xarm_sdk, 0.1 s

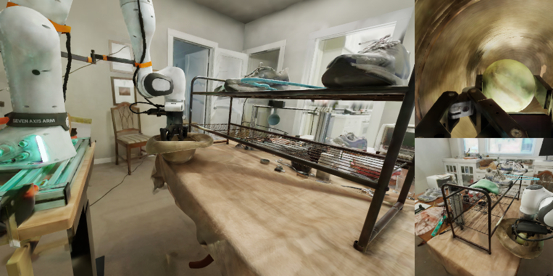R 424 55 60, 1 -1 -100, 93 37 1, 63. Camera 190 -673 275, 47 86 -21, 88 -47 5
arm.set_servo_cartesian([424.0, 54.8, 60.1, 179.7, 0.8, 111.5])
arm.set_gripper_position(604)

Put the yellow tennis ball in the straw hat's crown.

arm.set_servo_cartesian([432.4, 51.3, 50.1, 179.7, -0.1, 110.0])
arm.set_gripper_position(224)
